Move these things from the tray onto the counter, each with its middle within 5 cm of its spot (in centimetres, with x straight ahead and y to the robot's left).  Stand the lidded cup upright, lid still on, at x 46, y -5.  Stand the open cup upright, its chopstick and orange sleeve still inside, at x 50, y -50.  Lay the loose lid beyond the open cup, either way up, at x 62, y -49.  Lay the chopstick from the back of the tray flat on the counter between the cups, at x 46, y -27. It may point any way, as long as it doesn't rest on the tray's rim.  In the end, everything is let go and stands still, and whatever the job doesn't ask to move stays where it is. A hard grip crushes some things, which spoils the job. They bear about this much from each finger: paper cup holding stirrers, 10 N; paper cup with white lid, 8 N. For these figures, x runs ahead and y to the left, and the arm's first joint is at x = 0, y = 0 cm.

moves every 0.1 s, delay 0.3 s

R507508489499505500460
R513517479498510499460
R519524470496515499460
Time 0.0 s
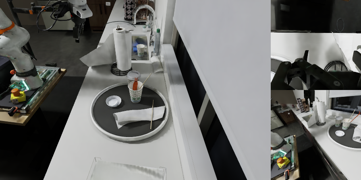C540 R416607498480597517502483599089e312528499

R522529464496517499460
R523531462495518499467
R522530462495518499477
R522530463494518499487
R522529463494518499500
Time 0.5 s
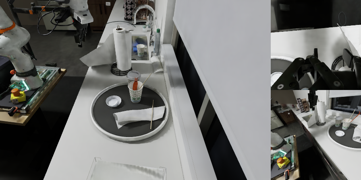C540 R421613490483597518514485598051e315528499

R522528463494518499500
R522528462494518499500
R522528461494519499500
R523527462494518499500
R524527461494518500500
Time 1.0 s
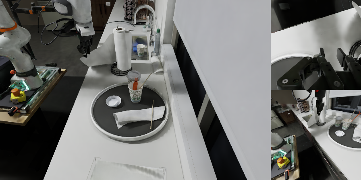C540 R429624477488598516535489593033e324529497

R525526461494518500500
R525526461494518500500
R526527460494518499500
R526527460494519499500
R525527460494518499500
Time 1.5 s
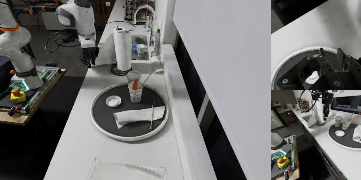C540 R436634465493599513554493584033e333531494

R525527461495518500500
R526527461495518500500
R526527461495518499500
R526530462495518499500
R524533465495518499500
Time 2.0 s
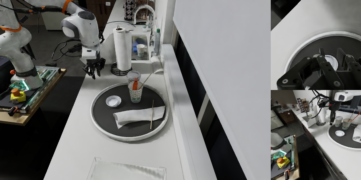C540 R444645452497600509571496570033e344535490

R523533468496517499500
R518525476497513499500
R515523481498511499500
R513520486498510499500
R511518488499509499500
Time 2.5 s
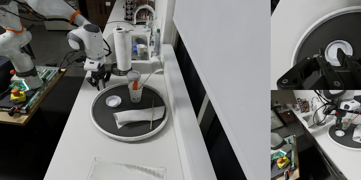C540 R451656440498600503583499555033e354541487

R510516490499508499500
R509514491499507498500
R508512492500506498500
R507510494500505498500
R506509494500505499500
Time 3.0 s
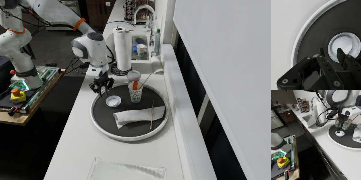C540 R454664435498600501588501547033e360545485

R506508494500505499500
R506508494500505499500
R506506495500504498500
R505504496500504498500
R504502497500503498500
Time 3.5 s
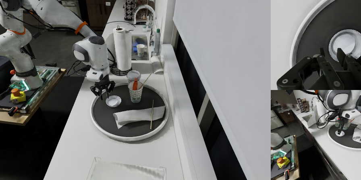C540 R455668434499600500590501544033e363547484

R504500497500503499500
R503500498
R503500498
R503501498
R502501499
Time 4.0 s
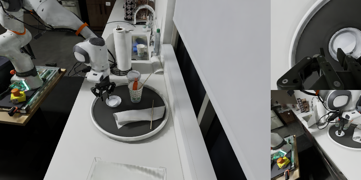C540 R456669433499600500590501543033e364548484

hold
hold
hold
hold
hold
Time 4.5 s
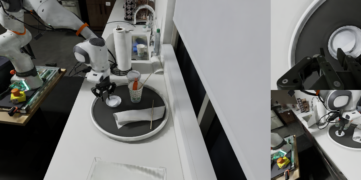C540 R457669433500600500591500541033e364548484

R500509503
R499519507
R499523507
R498524507
R498520506
R498515506
R498510506
R498507506
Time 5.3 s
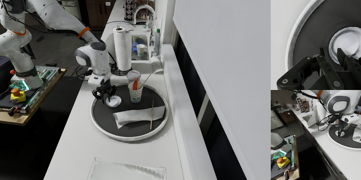C540 R457675433500600499591501541033e366550483

R498504506
R498503506
R498502506501499499468
R498502506501499499468
R498501506501499500471
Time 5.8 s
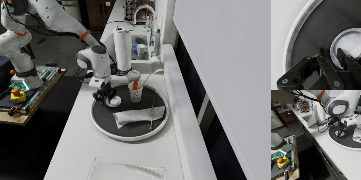C540 R457679433500600499591501540033e368552483

R497501506501499500481
R497501505501499500491
R497501504
R496501503
R496501503
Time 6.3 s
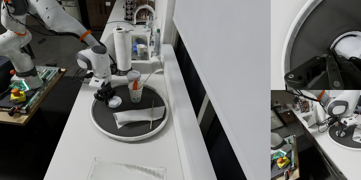C540 R458679433500600499592500540004e368552483

R496501502
R496501501
R497501500
R498501500
R498496498
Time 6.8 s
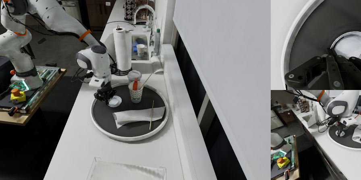C540 R457679434500600500591500540004e368551483

R498491496
R498479492
R498467489
R497447484
R497432480
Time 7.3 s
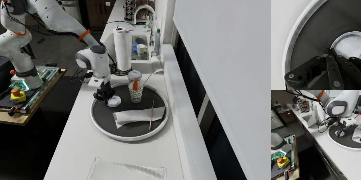C540 R457679434500600500591500541003e367551483

R498442483
R499459488
R499479492
R500491494498499503498
R500494494498499503498
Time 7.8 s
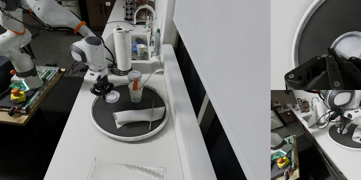C540 R456664430502600502592497540003e362546483

R502494494498499502498
R503495494
R503497496
R503500498
R502502500
